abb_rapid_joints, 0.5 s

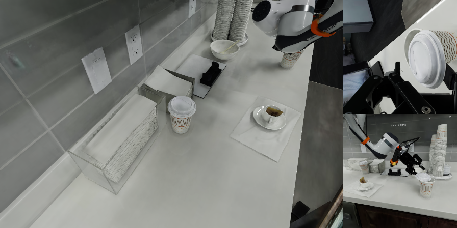R joints 0 28 -20 -106 -62 123 35, 568 -376 144, -14 -84 -52, 11 51 -85, 59. Camera 271 601 576, 51 -43 -74, -64 -77 1
MoveAbsJ [0.1,27.6,-20.0,-105.7,-62.1,122.7,35.2], vmax, fine, tool0;
g_MoveTo 58.7;

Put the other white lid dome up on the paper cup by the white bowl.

MoveAbsJ [-10.8,23.8,-16.2,-106.0,-45.1,133.2,15.2], vmax, fine, tool0;
g_MoveTo 74.4;
